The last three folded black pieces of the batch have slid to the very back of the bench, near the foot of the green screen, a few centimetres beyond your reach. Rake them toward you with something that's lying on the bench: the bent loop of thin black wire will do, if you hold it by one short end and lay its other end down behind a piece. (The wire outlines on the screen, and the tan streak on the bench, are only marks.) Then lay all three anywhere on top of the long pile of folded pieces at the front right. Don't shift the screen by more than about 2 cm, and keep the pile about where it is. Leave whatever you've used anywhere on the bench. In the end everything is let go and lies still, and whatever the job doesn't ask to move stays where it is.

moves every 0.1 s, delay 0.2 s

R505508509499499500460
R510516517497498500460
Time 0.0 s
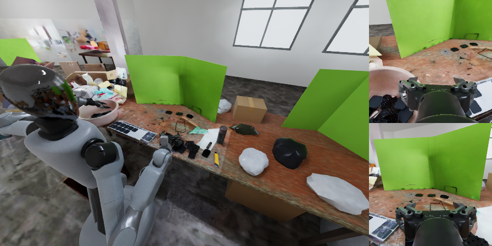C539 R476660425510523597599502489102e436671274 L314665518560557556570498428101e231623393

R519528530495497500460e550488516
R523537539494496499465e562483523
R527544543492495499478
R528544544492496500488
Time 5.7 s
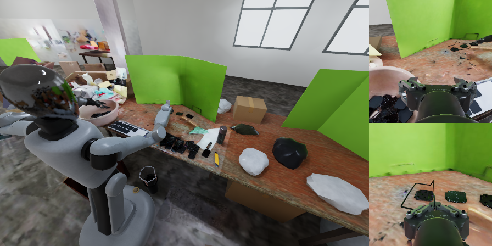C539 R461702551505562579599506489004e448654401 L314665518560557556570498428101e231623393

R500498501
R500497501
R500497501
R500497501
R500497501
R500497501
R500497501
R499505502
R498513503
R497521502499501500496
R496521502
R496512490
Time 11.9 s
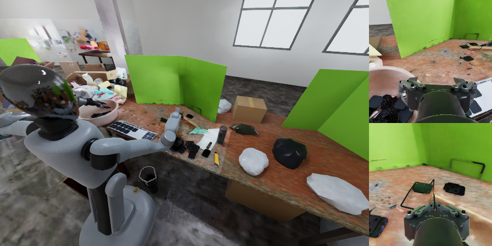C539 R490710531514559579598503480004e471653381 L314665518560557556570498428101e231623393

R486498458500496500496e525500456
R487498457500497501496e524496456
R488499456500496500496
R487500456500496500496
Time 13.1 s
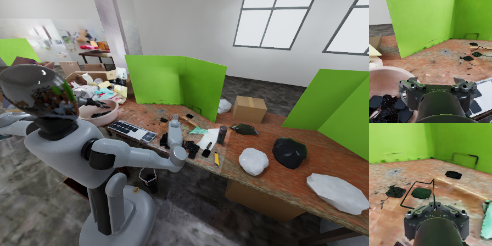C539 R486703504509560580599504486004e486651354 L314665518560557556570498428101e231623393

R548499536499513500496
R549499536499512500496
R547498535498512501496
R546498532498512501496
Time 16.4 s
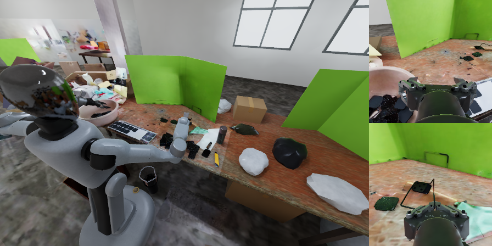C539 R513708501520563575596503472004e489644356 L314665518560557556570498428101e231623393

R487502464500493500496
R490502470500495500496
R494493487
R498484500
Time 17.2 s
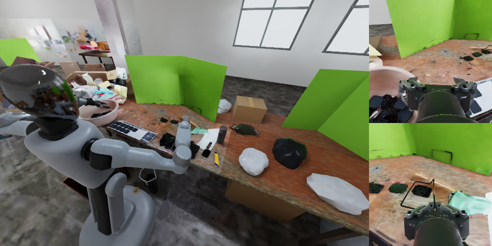C539 R509702488513564576598503481004e494638341 L314665518560557556570498428101e231623393

Re501495500
hold
hold
hold
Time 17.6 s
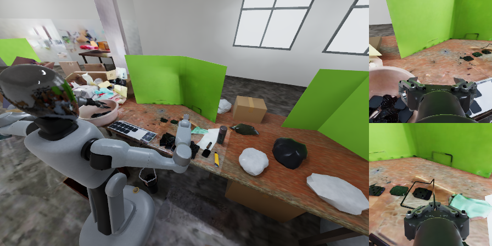C539 R509701488512564576598503481004e494637342 L314665518560557556570498428101e231623393

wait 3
R507501509501502499496
R513503517502503498496
R522507530504506497496
R530509537505508497496
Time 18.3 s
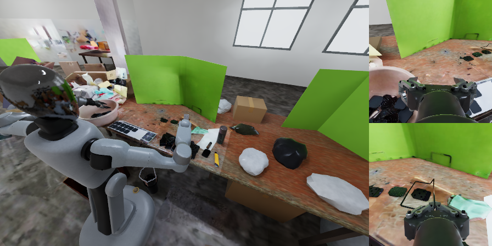C539 R511701492515562577598502479004e493638345 L314665518560557556570498428101e231623393

R534511542505509496496
R538511543506510496496
R536514539506509496496
R533517534504509496496
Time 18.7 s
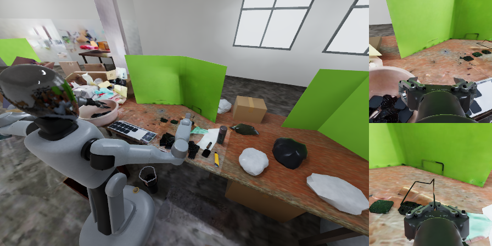C539 R523704508527554580595499469004e488644360 L314665518560557556570498428101e231623393

R525522522503508497496
R516525513503506498496
R510525503501504499496
R505523498
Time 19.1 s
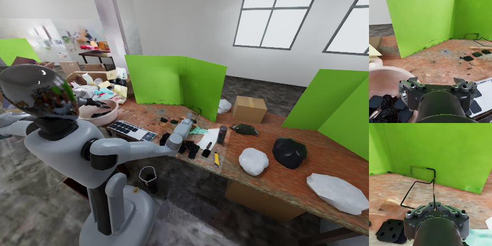C539 R532710520537547580591498459004e479648374 L314665518560557556570498428101e231623393

R501511499499500499526
R500505499500500499526
R499503500500500500522
R499504499499500501507
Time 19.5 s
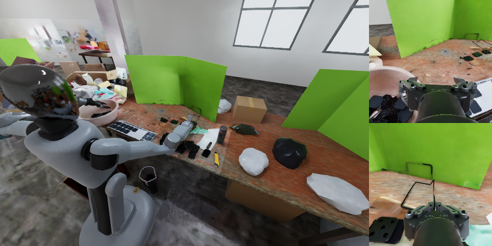C539 R534714519539547579591497458022e476650378 L314665518560557556570498428101e231623393

R499504499
R499503500
R499502500
R498502500
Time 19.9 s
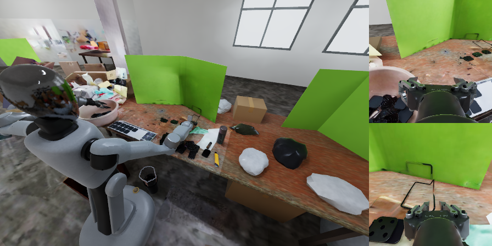C539 R534715519539547579591497458029e476650378 L314665518560557556570498428101e231623393

R498503500
R498503500
R498503500
R498502500
R498502500
R499502500
R499502500
R499502500
R499502500
R499502500
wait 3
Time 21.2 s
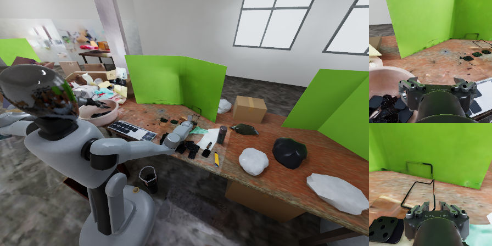C539 R533715519538548579591497458029e477650377 L314665518560557556570498428101e231623393

R497490495500500500540
R495479491500500500540
R480478490497501502540
R462484490493502504540
R442495496490501507532
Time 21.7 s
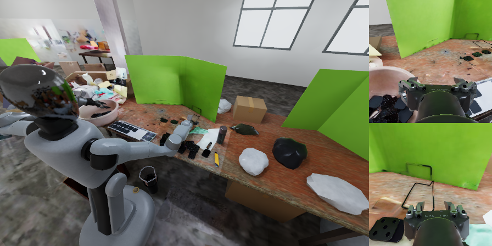C539 R533710515540550577589497455068e479649374 L314665518560557556570498428101e231623393

R437503498489502508520
R440507498489502508507
R440507499489502508500
R457506497491502506500
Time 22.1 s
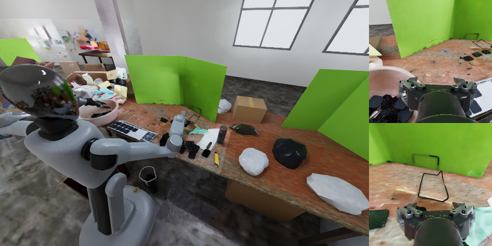C539 R510712513536566566588499452100e480649373 L314665518560557556570498428101e231623393

R468503500494501504500
R487500499497501502500
R496498501
R501498500
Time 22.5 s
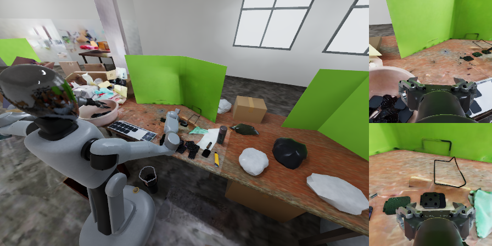C539 R496714512533575558587500450100e477651377 L314665518560557556570498428101e231623393

R502499499
R502499499
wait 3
R505507505
R507515511
R509522514
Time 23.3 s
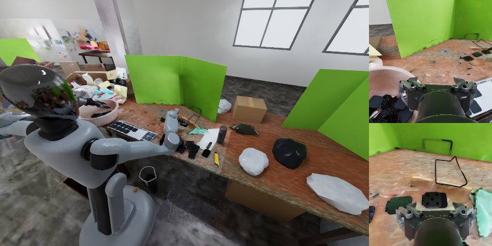C539 R497714513533575558587500450100e475650379 L314665518560557556570498428101e231623393

R510524514e489493519
R509518509e493492515
R508512505
R504510504
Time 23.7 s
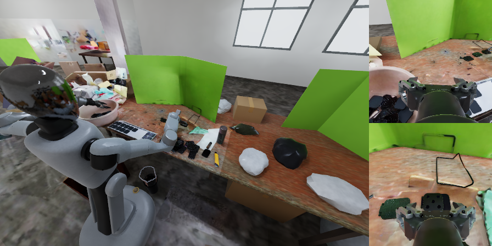C539 R500723518533575558587500450100e472649384 L314665518560557556570498428101e231623393

R501511503
R501507501500500499465
R500503500500500499465
R499502500500500500472
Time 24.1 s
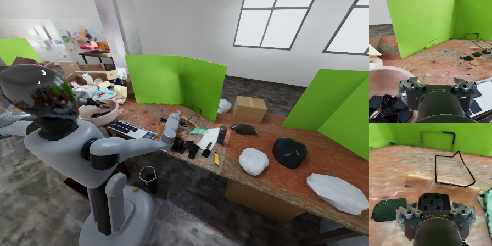C539 R501725519533575558587500450093e470649386 L314665518560557556570498428101e231623393

R499502500500500500480
R499502500500500500480
R499502500500500500480
R497490497
R496479495
R495471495e516485490
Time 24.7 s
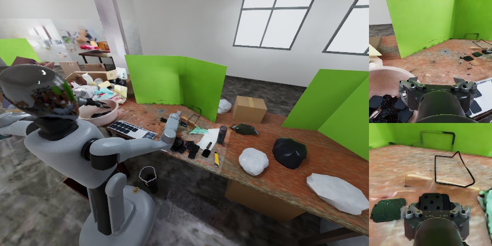C539 R501725518534575557586500450086e472648386 L314665518560557556570498428101e231623393

R495469496e516482492
R497479499
R498492501
hold
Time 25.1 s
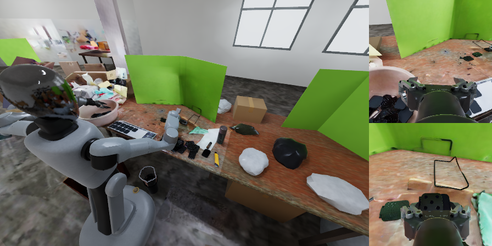C539 R500715517534574558586500450086e476645383 L314665518560557556570498428101e231623393

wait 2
R502495489
R505488478
R511482461
R511479451
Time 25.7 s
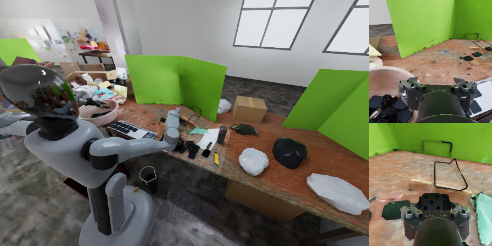C539 R501713512534574557586500450086e480643377 L314665518560557556570498428101e231623393

R511485443e532484444
R509491442e527482443
R510496440
R510498440
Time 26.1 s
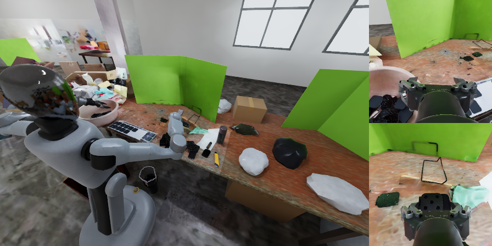C539 R507707490534574557586500449086e490639357 L314665518560557556570498428101e231623393

R510500439
R511500439
R511500439
R512500439
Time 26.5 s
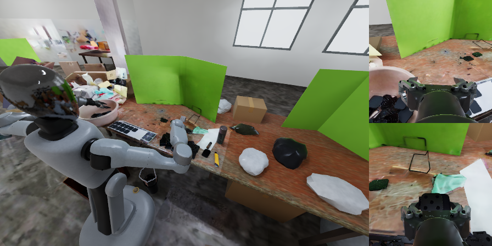C539 R513707466534574558586500450086e496631333 L314665518560557556570498428101e231623393

R511502441
R511503443
R507513457
R506520469
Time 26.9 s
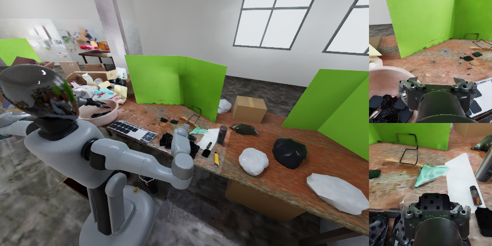C539 R518707442534574558586500450086e495622314 L314665518560557556570498428101e231623393

R500522484
R502518491
R500509498500500500514
R500504500500500500511
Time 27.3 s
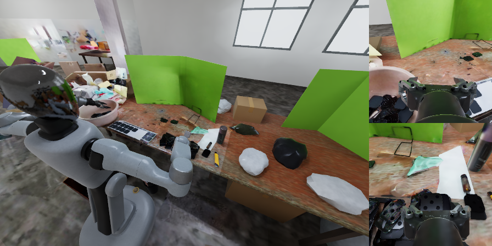C539 R520714434534574558587500450086e494618308 L314665518560557556570498428101e231623393

R500500501500500500509
hold
hold
hold
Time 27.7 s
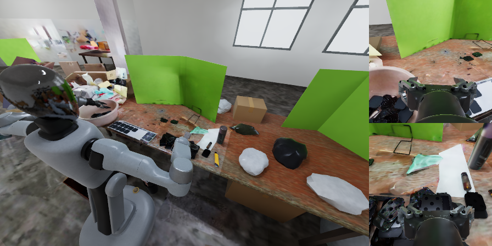C539 R519715433533575558587500450096e494618308 L314665518560557556570498428101e231623393

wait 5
R496489508500500500505
R492479515500500500505
R480477535502498500500
R471484548501497500500
R464493557501496501500
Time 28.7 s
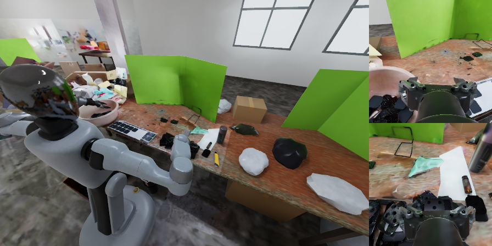C539 R517709439534575557586499450100e495621313 L314665518560557556570498428101e231623393

R467496559501497500500
R469499558500497500500
R468499559501497500500
R470498558501497500500e490526553
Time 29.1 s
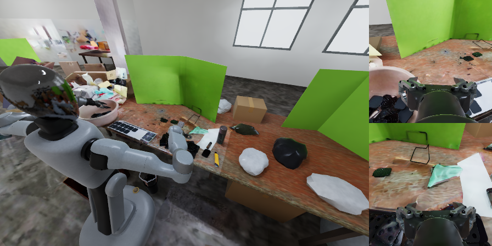C539 R502708462530575559589500455100e496631330 L314665518560557556570498428101e231623393

R469500557500497500500
R470500558500498500500
R470500558500498500500
R470502558501497500500
